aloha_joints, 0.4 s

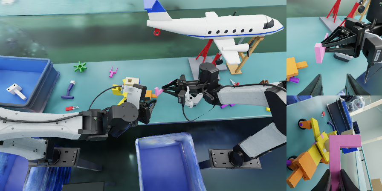R joints 28 97 39 36 -60 -86, 268 -93 148, 1 98 -18, 39 16 91, 12. L joints -79 90 58 7 -34 -39, 178 -25 209, 69 -63 -36, -50 -77 38, 29. Camera -85 -3 714, 49 1 -87, 1 -100 -1
[-1.383, 1.567, 1.007, 0.114, -0.597, -0.684, 0.29, 0.489, 1.690, 0.687, 0.635, -1.045, -1.493, 0.12]

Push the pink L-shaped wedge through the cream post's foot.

[-1.350, 1.627, 1.044, 0.104, -0.507, -0.588, 0.29, 0.469, 1.624, 0.607, 0.674, -1.106, -1.574, 0.00]
